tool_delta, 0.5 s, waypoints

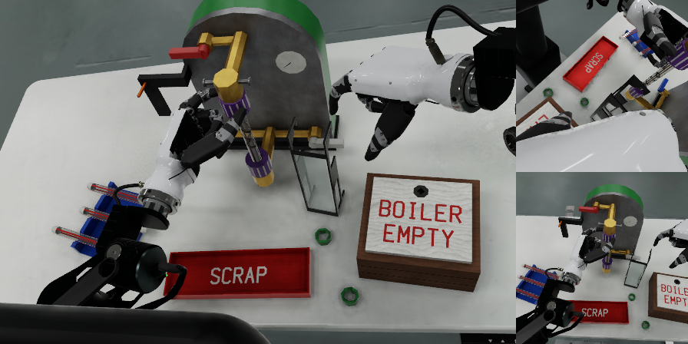R 7 503 390, -66 73 -18, -48 -23 85, 64, tips -43 111 191, -40 189 203, -49 122 151, -69 128 142, -89 134 133. L -143 490 457, 82 -41 41, -42 6 91, 36, tips 37 93 198, 40 163 210, 44 111 154, 66 116 149, 87 119 142. Camera 714, -18 81 56, 98 22 0

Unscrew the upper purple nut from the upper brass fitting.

R519526507524475473507t500499500i500501500 L500500500500500500486t500500500i500501500
